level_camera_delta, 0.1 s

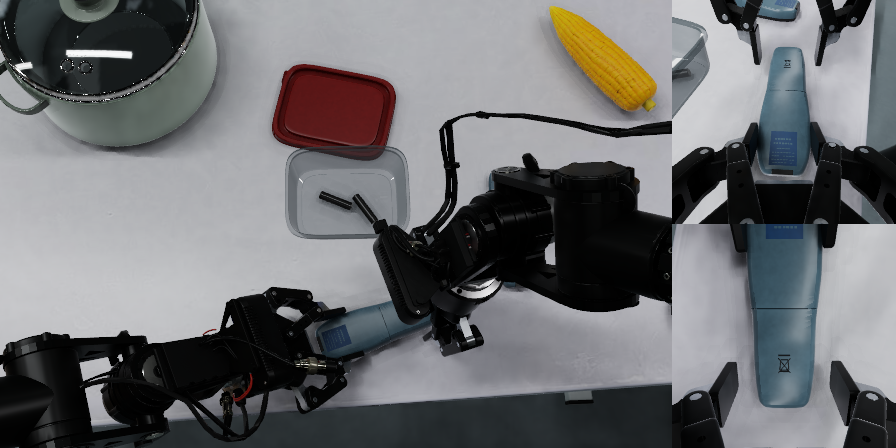R 95 852 169, -20 98 -7, -33 0 95, 67. L 5 858 138, 71 64 28, 37 0 -93, 52. Camera 877, -1 95 31, 100 1 0

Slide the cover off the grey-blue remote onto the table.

R498502501500499500501 L500500500500500500459
